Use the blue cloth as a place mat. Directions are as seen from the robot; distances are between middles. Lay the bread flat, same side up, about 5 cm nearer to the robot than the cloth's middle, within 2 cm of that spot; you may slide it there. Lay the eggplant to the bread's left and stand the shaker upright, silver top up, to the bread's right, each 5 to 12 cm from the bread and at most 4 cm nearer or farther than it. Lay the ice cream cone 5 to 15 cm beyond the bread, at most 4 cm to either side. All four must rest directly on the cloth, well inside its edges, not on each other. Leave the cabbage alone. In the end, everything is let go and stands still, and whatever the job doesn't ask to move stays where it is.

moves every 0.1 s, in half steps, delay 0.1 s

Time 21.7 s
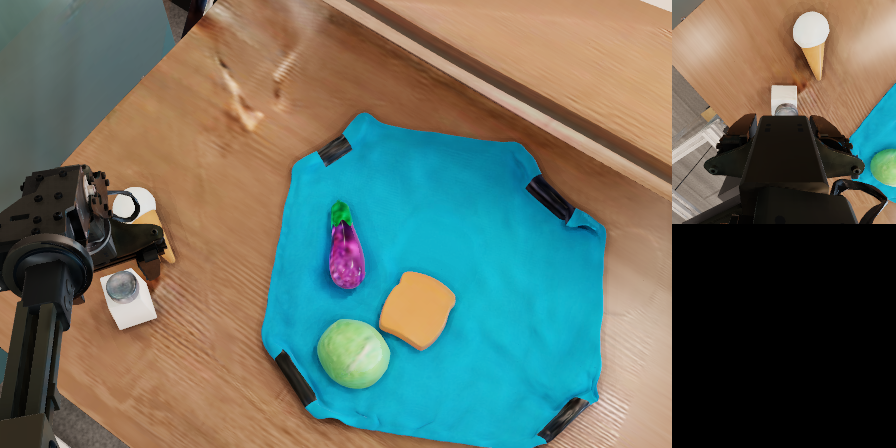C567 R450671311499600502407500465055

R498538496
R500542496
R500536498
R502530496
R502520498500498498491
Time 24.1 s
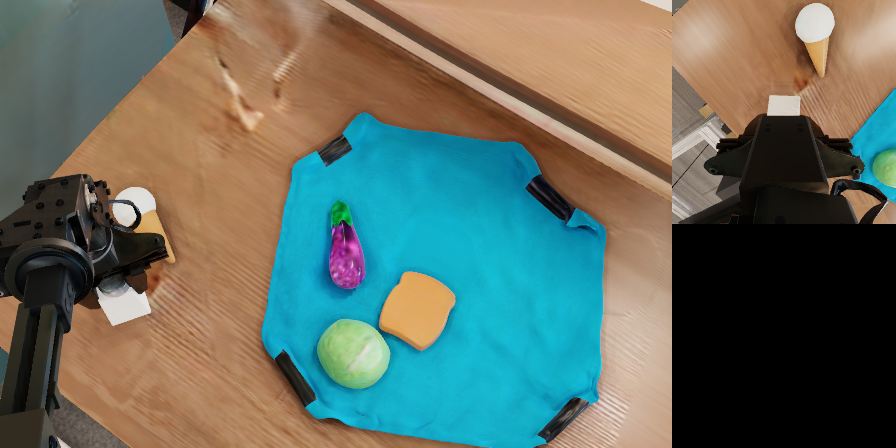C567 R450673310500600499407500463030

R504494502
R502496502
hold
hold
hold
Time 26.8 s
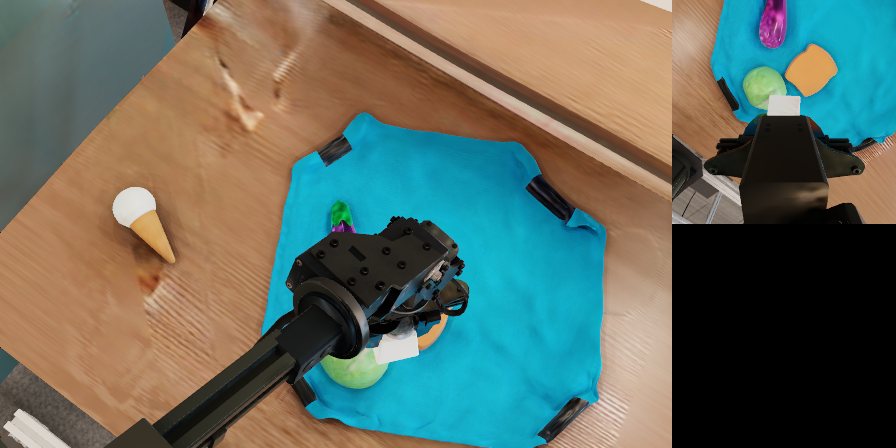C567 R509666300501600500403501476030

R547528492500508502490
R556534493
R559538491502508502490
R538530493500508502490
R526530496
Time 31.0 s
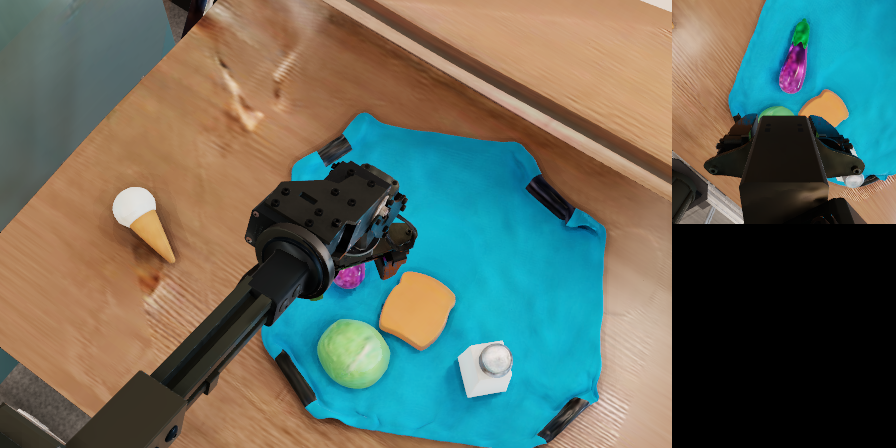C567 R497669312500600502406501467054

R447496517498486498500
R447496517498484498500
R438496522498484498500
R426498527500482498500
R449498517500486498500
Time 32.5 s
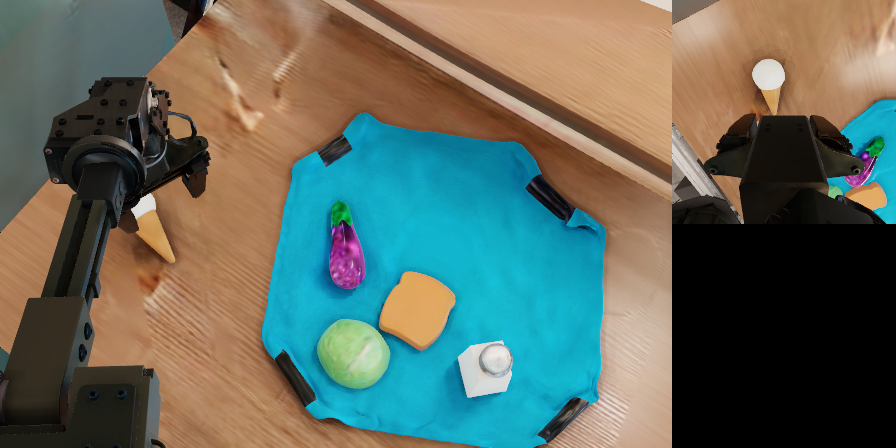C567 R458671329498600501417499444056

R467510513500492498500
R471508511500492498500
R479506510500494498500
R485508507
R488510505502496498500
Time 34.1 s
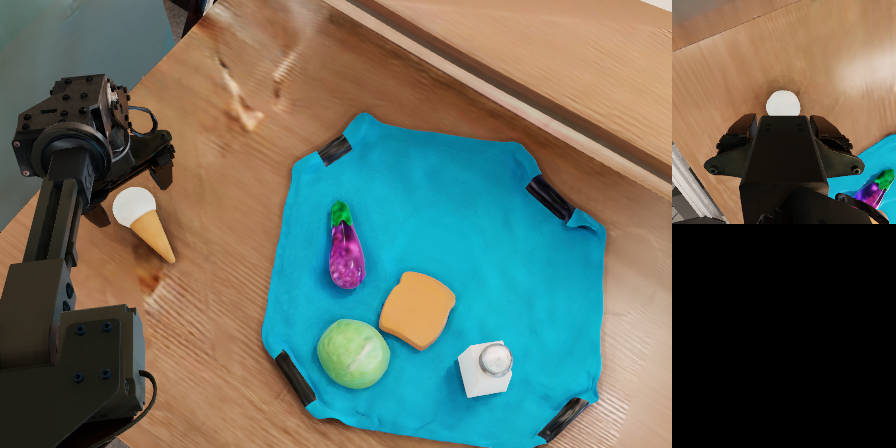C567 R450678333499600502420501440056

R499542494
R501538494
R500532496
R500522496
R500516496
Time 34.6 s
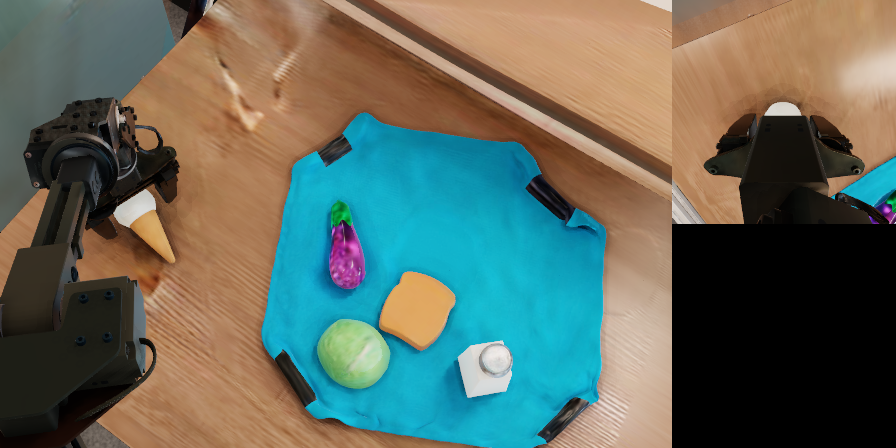C567 R450686333499600502420501440056

R500508496498498500469
R500504496500498500469
R502502496500498500481
R500502498500498500487
R500502498498500500487
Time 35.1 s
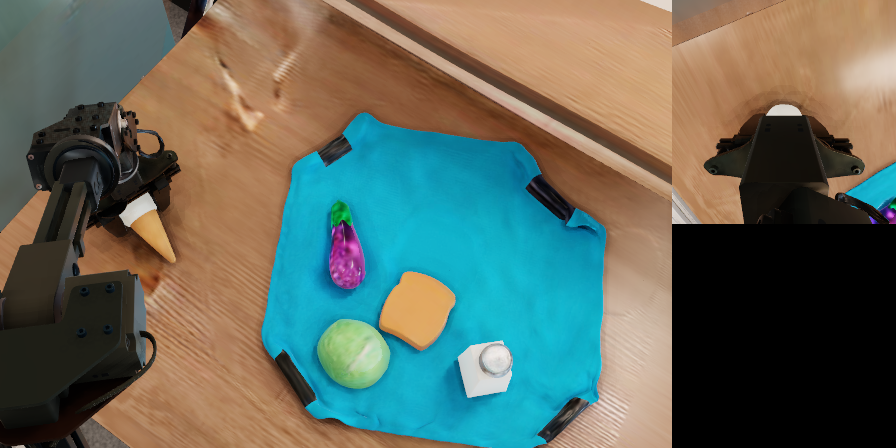C567 R450687333499600502420501440038

R502502496498500500487
R500488496
R500474498
R502458498
R504444498
R508444499
R510452501
R508468501
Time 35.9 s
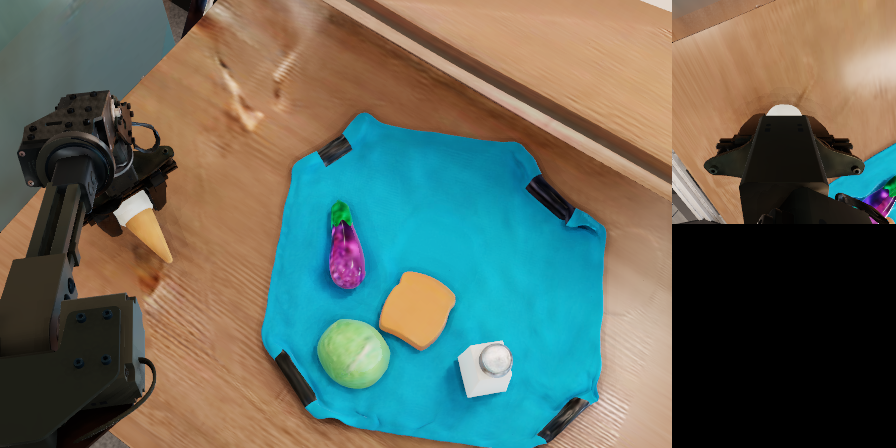C567 R450681331500600499420499439038

R504480504
R504486504
R504488502
R504488502
R504488502
R504490504
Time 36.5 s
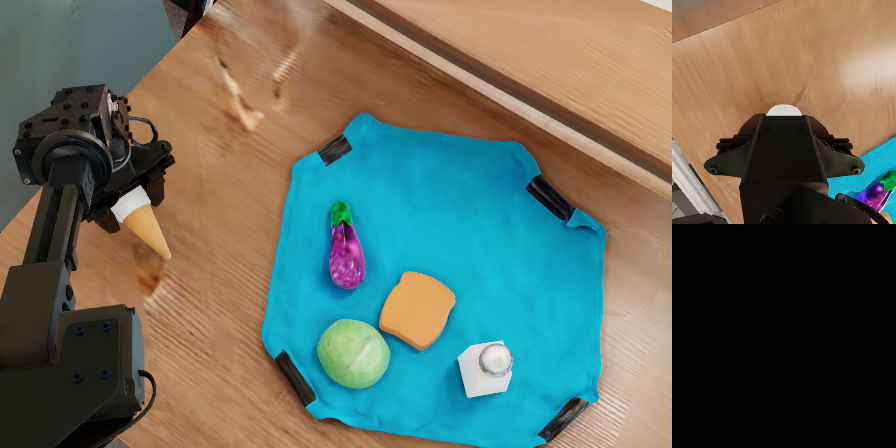C567 R450679331500600500421499439038

R502494502
hold
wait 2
R526494500
R552490499500504500490
R572490502502508500490
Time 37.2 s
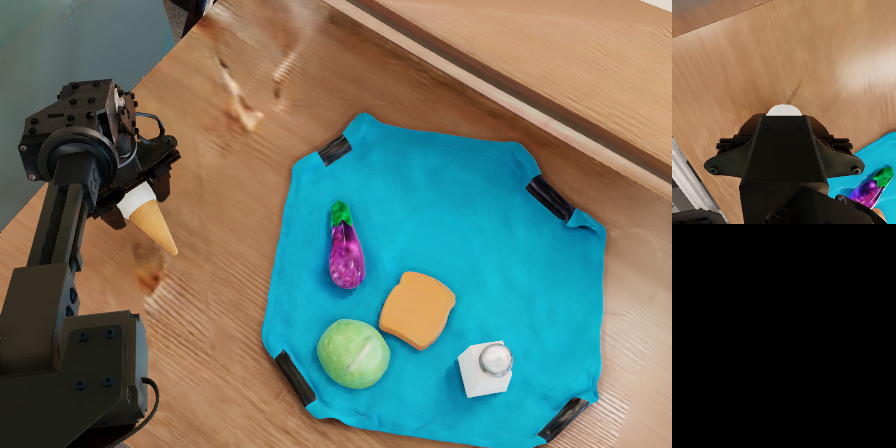C567 R453677331500600500421500438038

R578492501500508500490
R570496500500508500490
R572496502500510500490
R574496501500510500490
R578498501500510500490
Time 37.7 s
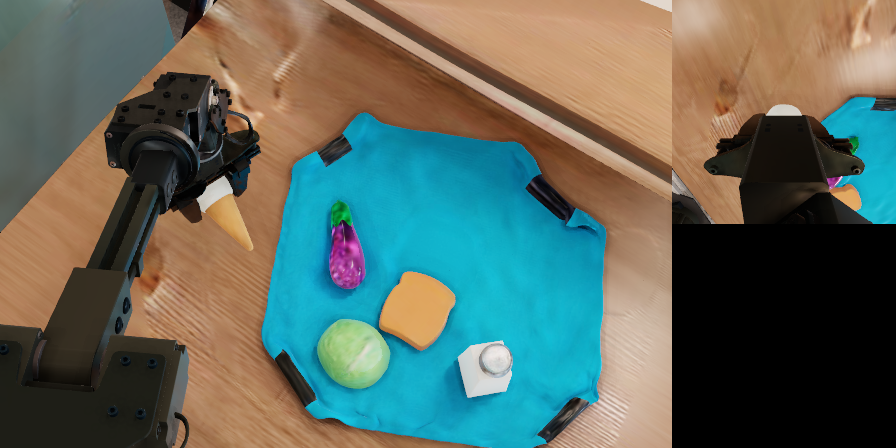C567 R470675332500600501419500441038

R550502500500508500490
R548506500498508500490
R562508501498506500490
R576510499498508500490
R550512496496508502490
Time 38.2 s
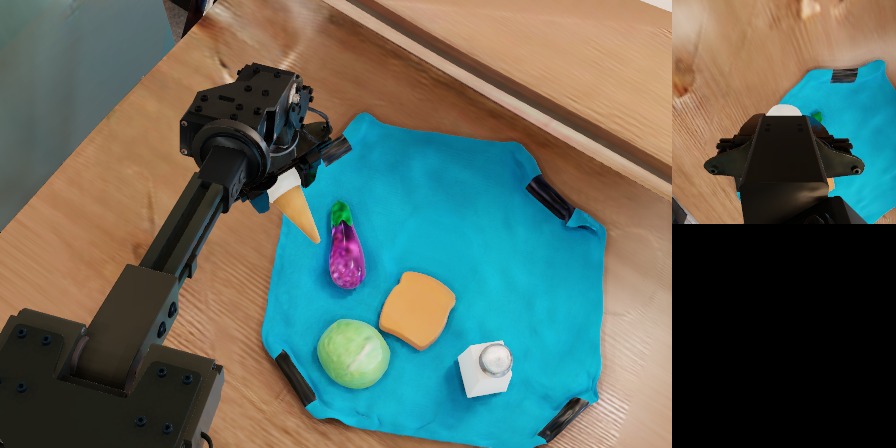C567 R485673333501600503417503445038

R548514496496508502490
R560514501496506502490
R574516499498508502490
R548516496498508502490
R546520498496508502490
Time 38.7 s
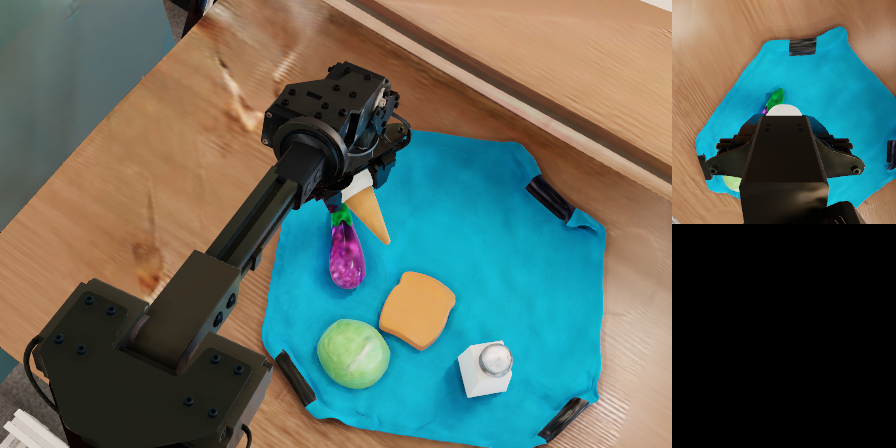C567 R500673333502600503414503449038

R560520501496506502490
R572526500498508502490
R574532495498510504490
R566534496496508504490
R554534495496506504490
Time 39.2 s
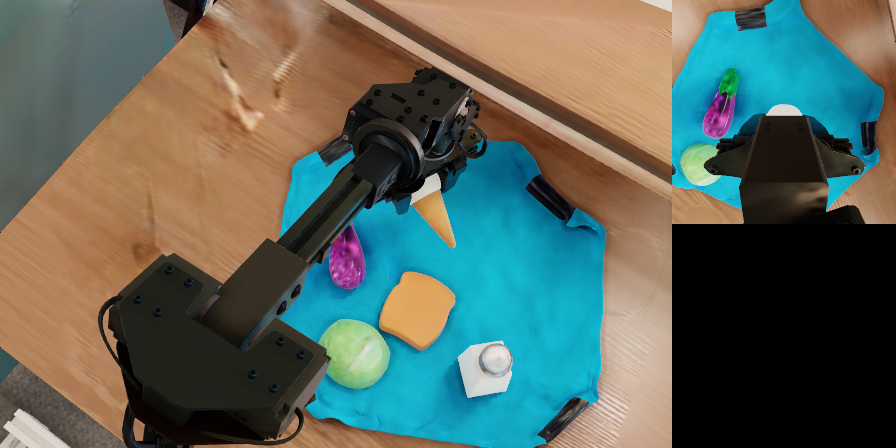C567 R516676334502600503412504452038

R530526497496504504490
R520528498
R520532500498502502490
R518534498
R516530499500504502490
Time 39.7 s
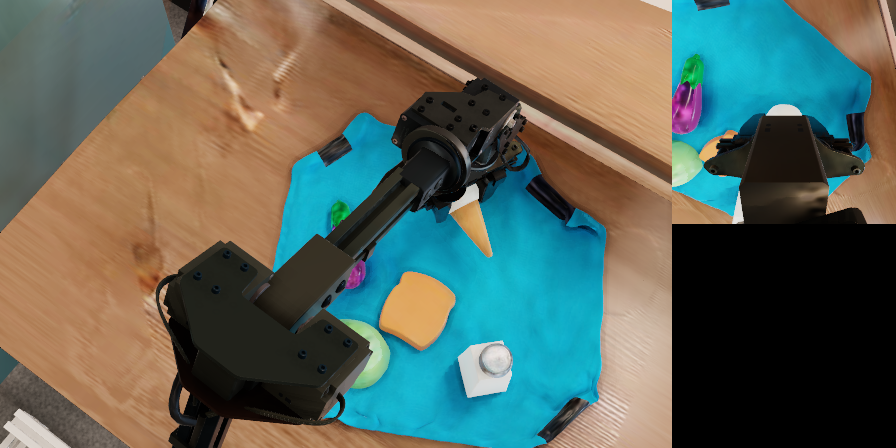C567 R523680334501600501411502454038

R512524501
R508522503
R504526502
R500528502
R500528502
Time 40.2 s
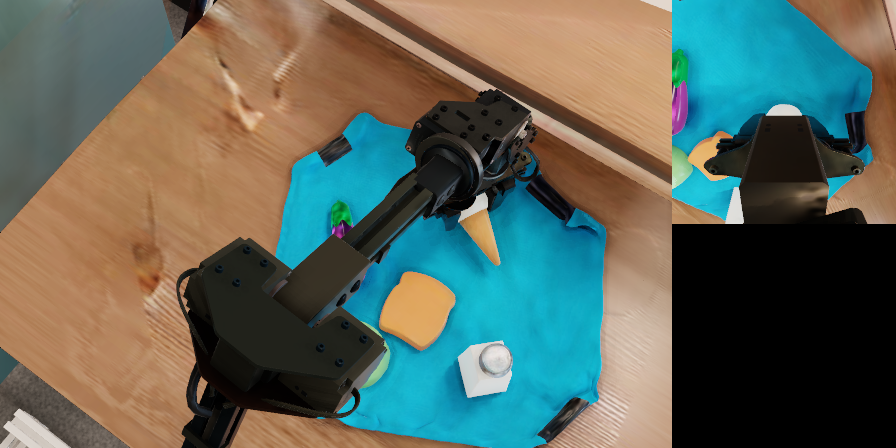C567 R525683333501600501411501455038

R500526502
R500522502500502502518
R498516502500502502518
R498514502500500502513
R498514500
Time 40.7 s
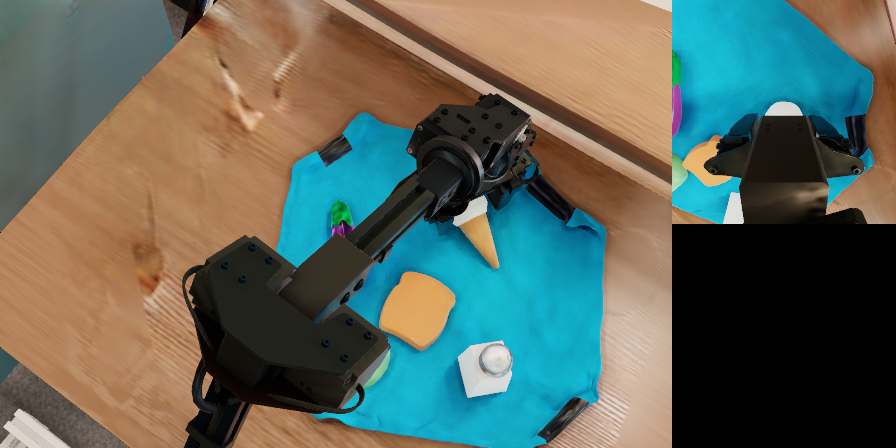C567 R526685334501600501411502455053

R498514500
R498514500
R500510502
R500506502
hold
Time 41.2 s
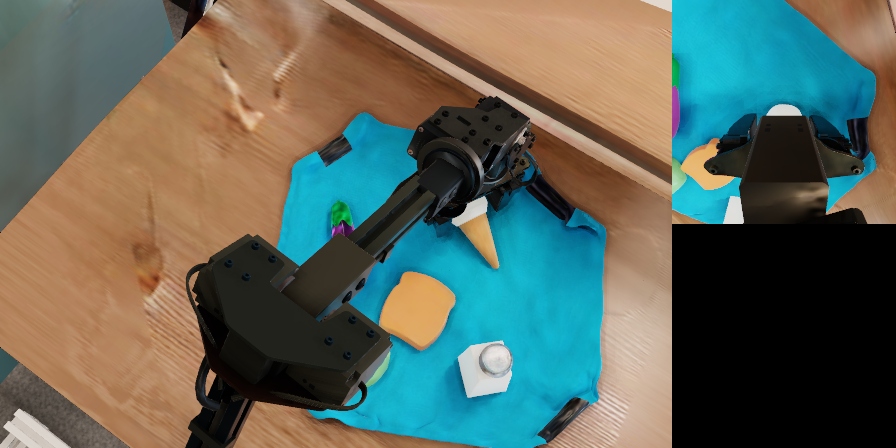C567 R526686334500600501410501456055

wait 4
R500486500
R500472500
R498452498
R498434498
R498420498
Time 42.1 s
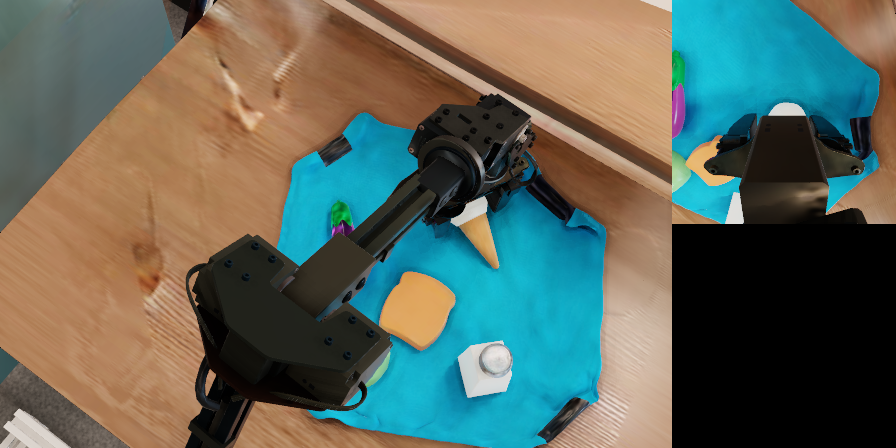C567 R525684333499600500411499455055

R495416492
R491430485
R490444483
R493466487
R495482492
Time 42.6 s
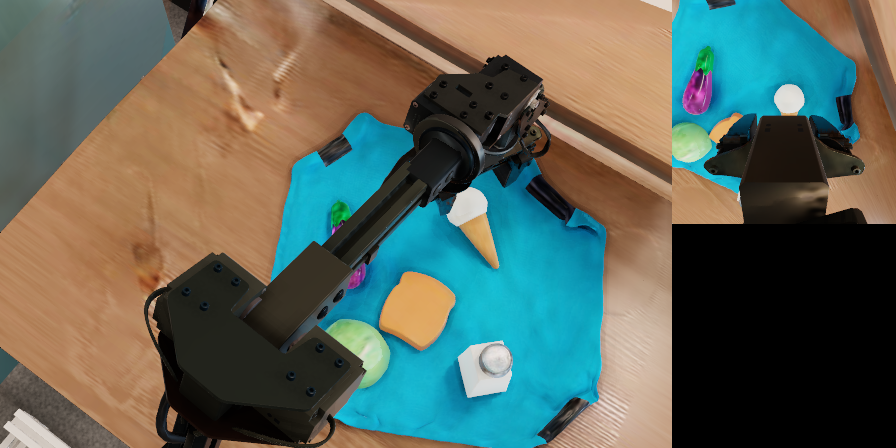C567 R524669332501600502410502455055

R497492492
R497492494
R495492494
R498494496
R498494498
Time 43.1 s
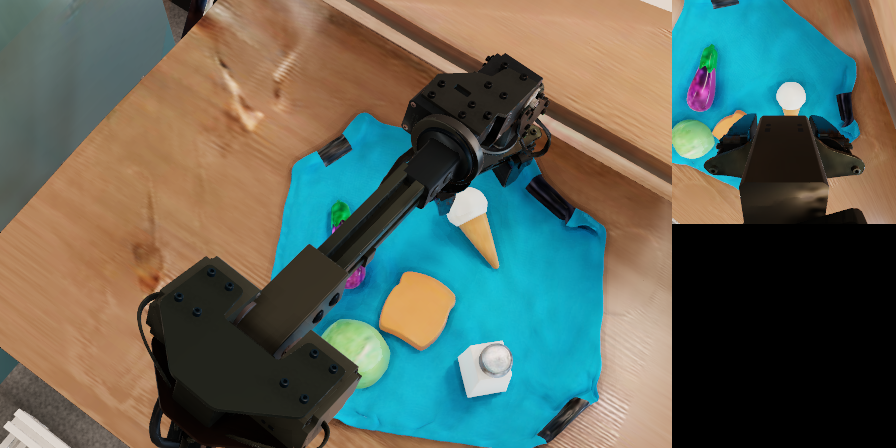C567 R524668331501600502410502455055

hold
hold
hold
hold
hold
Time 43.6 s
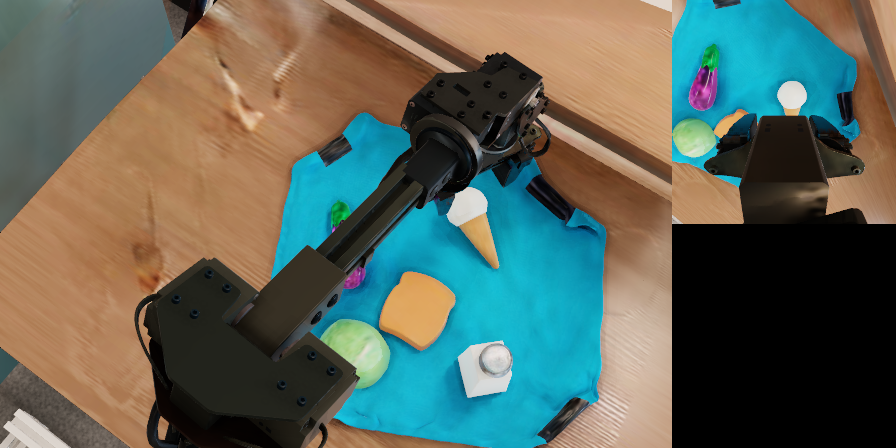C567 R524668331501600502411501455055

hold
hold
hold
hold
hold
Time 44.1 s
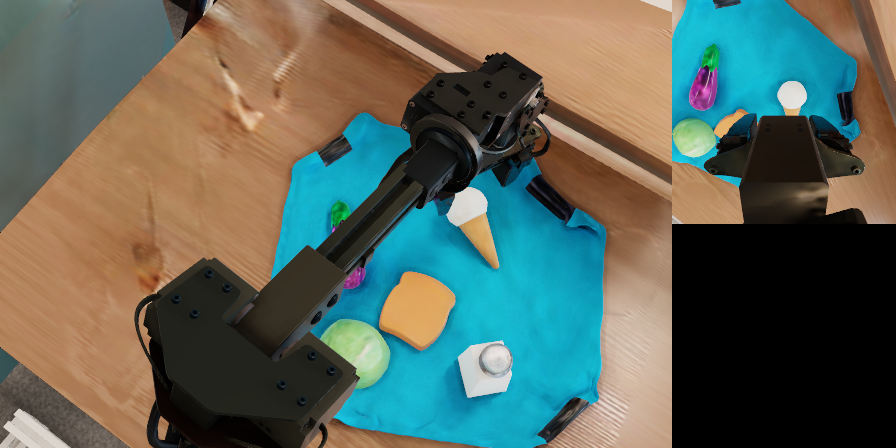C567 R524668331500600502411501455055

hold
hold
hold
hold
hold
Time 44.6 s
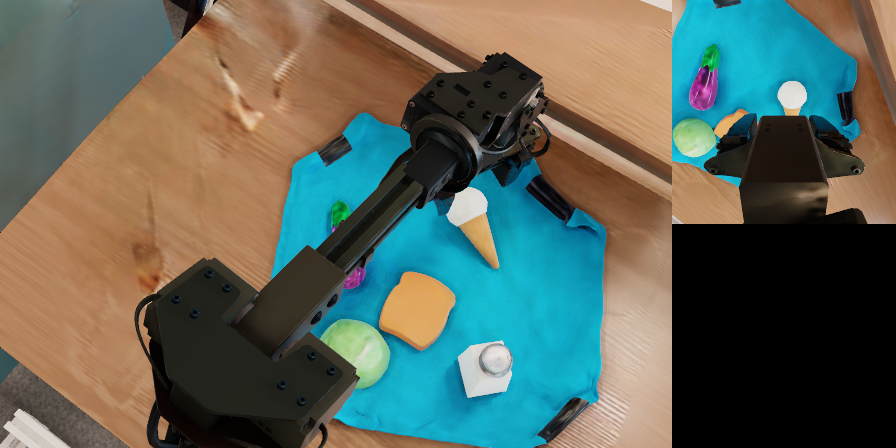C567 R524668331500600502411501455055

done
